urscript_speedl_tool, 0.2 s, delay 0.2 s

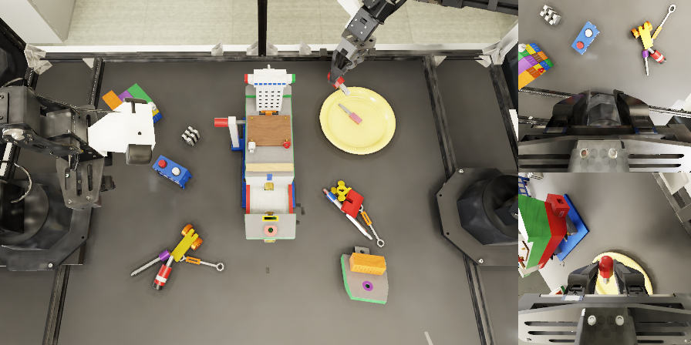R 166 604 429, -44 82 -37, 51 56 65, 22. L -255 500 163, 1 100 0, 20 0 -98, 39. Camera 684, -1 95 32, 100 1 0

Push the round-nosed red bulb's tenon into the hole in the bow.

speedl(in_tool([0.051, -0.069, 0.037, 0.25, 0.39, 0.92]), a=5) # right
rq_move(255) # right
speedl(in_tool([0.000, 0.000, 0.000, 0.00, 0.00, 0.00]), a=5) # left
rq_move(101) # left
